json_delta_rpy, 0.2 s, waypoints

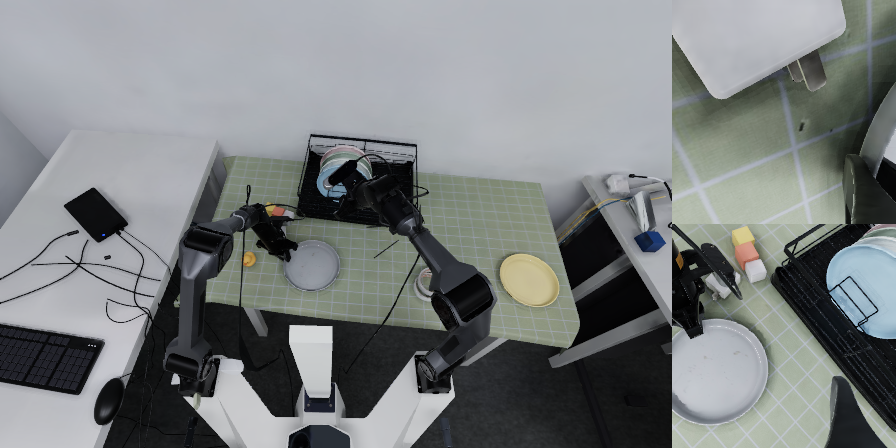R 381 -83 316, 52 27 -81, 66 -73 19, 33. L 362 108 19, -15 -35 -92, -29 -88 38, 5. Camera -191 -24 1073, 54 -3 -84, -1 -100 2

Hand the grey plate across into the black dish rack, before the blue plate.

{"right": {"rotation": {"roll": 0.2, "pitch": -0.3, "yaw": -0.6}, "grip": 0.32}, "left": {"position": {"x": 0.0, "y": 0.0, "z": 50.0}, "rotation": {"roll": -0.4, "pitch": -5.4, "yaw": -0.6}, "grip": 0.00}}
